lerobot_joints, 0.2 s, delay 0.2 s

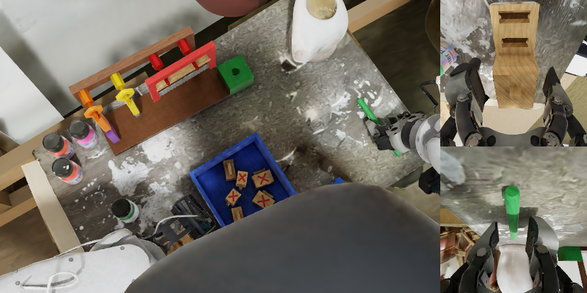R joints 27 -51 -100 -112 -139 -9 28, 299 -373 15, 40 8 -91, -18 98 0, 35. L joints 12 -53 24 -120 28 20 -59, 223 97 57, 4 -10 -99, -95 -32 -1, 74. Camera 181 7 1022, 19 -8 -98, -38 -92 0
{"right_j1.pos": 26.9, "right_j2.pos": -50.9, "right_j3.pos": -99.7, "right_j4.pos": -111.9, "right_j5.pos": -139.1, "right_j6.pos": -8.7, "right_j7.pos": 28.3, "right_grip.pos": 29, "left_j1.pos": 12.1, "left_j2.pos": -53.1, "left_j3.pos": 24.3, "left_j4.pos": -119.8, "left_j5.pos": 27.6, "left_j6.pos": 20.0, "left_j7.pos": -59.2, "left_grip.pos": 61}

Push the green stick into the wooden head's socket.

{"right_j1.pos": 26.5, "right_j2.pos": -50.7, "right_j3.pos": -99.3, "right_j4.pos": -111.7, "right_j5.pos": -138.9, "right_j6.pos": -8.8, "right_j7.pos": 28.3, "right_grip.pos": 0, "left_j1.pos": 12.9, "left_j2.pos": -52.9, "left_j3.pos": 23.7, "left_j4.pos": -119.6, "left_j5.pos": 27.9, "left_j6.pos": 19.8, "left_j7.pos": -59.4, "left_grip.pos": 0}
